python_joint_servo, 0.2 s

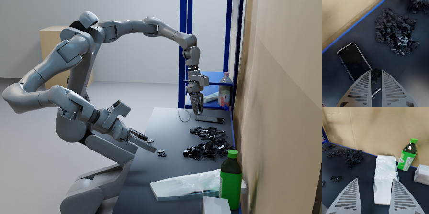R joints -123 -36 68 -121 34 -37 61, 359 -488 190, 74 35 -57, 42 -91 0, 92. L joints -27 53 108 -93 -81 64 -12, 551 221 65, 15 -16 -98, -71 -70 1, 27. Camera 536 -1769 813, -9 93 -34, 99 10 0
right.servo_j([-2.141, -0.623, 1.180, -2.111, 0.591, -0.654, 1.058])
right.gripper.move(0.092)
left.servo_j([-0.463, 0.918, 1.886, -1.630, -1.416, 1.116, -0.216])
left.gripper.move(0.027)

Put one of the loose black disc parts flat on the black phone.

right.gripper.move(0.094)
left.servo_j([-0.422, 0.935, 1.911, -1.594, -1.362, 1.051, -0.245])
left.gripper.move(0.016)
